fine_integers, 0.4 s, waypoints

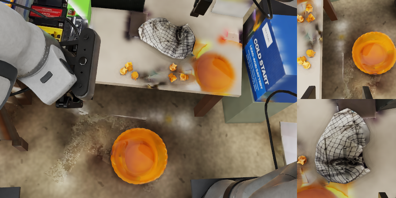R 526 -247 572, 8 5 -100, 98 -20 6, 88. L 272 32 585, 10 -43 -90, -97 14 -17, 56. Camera -3 1 1234, 34 -15 -93, -5 -99 14
52592,-24672,57236,24242,19834,1460,8840,27200,3248,58452,18395,-22095,5959,5565

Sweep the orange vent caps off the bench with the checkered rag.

54029,-23849,57043,23530,20913,969,8840,27787,716,57685,17257,-23000,5639,5593
